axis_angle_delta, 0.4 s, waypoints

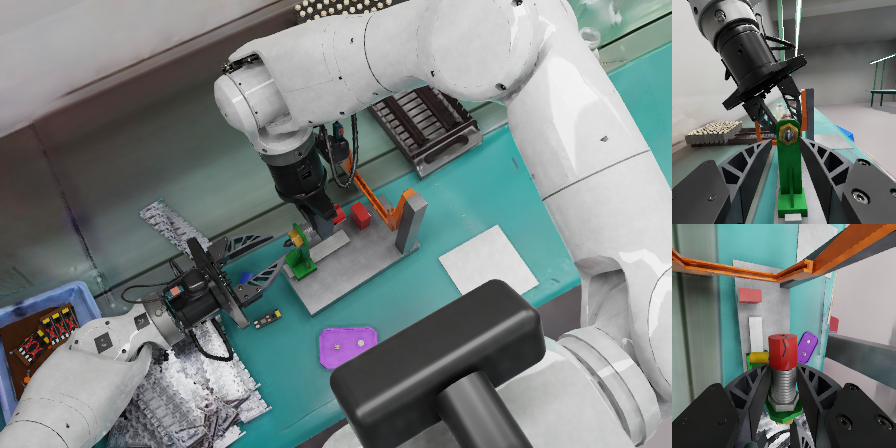R 353 -52 153, -44 -4 -90, -89 -8 44, 24. L 352 18 155, 10 -99 0, -99 -10 -5, 42. Camera 37 84 1071, 31 -17 -93, -48 -88 0

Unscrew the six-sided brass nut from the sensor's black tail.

right rotation: -0.66 0.42 -0.62 0.1; gripper: 0.0
left position: -0.1 -2.7 -0.1; rotation: 0.06 -0.99 -0.08 4.9
